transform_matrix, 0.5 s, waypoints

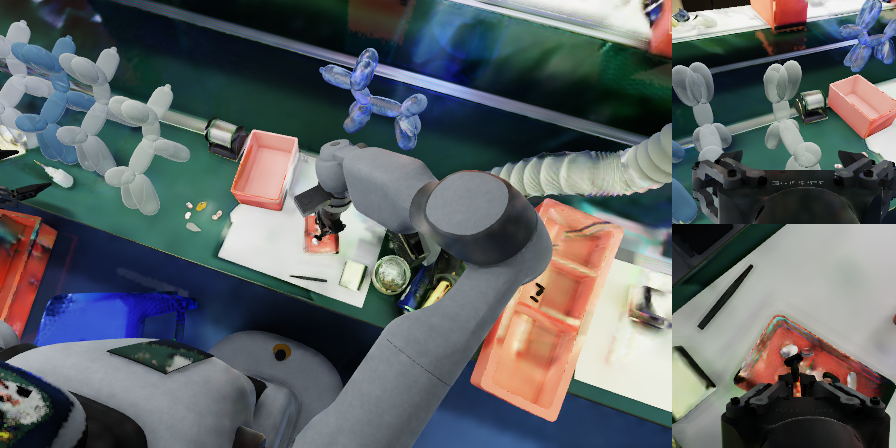R 427 -68 16, -14 11 -98, 64 77 0, 9. L 296 463 275, 75 -29 -60, -37 -93 -2, 102. Camera 144 -198 966, 31 11 -94, 33 -95 0
right matrix: -0.754 0.642 -0.136 0.427 0.633 0.766 0.109 -0.068 0.174 -0.004 -0.985 0.016; gripper: 0.009
left matrix: 0.549 -0.372 0.749 0.296 -0.234 -0.928 -0.289 0.463 0.802 -0.017 -0.597 0.275; gripper: 0.102

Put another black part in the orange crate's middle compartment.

right matrix: -0.747 0.652 -0.128 0.427 0.643 0.758 0.111 -0.068 0.169 0.001 -0.986 0.037; gripper: 0.004
